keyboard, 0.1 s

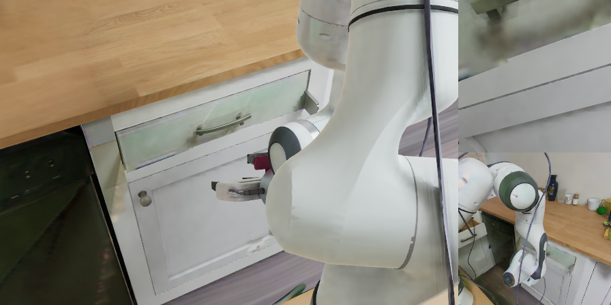R 5 850 698, -55 60 58, 83 36 42, 79. Camera 595, 0 73 68, 100 0 0

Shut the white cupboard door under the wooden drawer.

esc
